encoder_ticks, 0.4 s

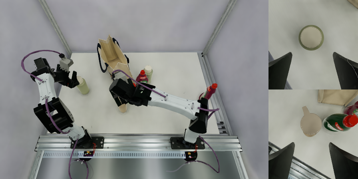R joints 70 99 100 -53 26 28, 200 76 236, 61 37 -70, 54 -84 2, 71. L joints 30 89 80 -55 40 50, 341 406 185, 62 -37 -69, -49 -87 3, 85. Camera -179 4 938, 52 2 -86, 1 -100 -1
2842,3177,3191,1446,2344,2362,71,2393,3056,2955,1428,2499,2611,85

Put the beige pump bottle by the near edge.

2779,3320,3303,1397,2262,2359,72,2392,3057,2963,1416,2508,2620,85
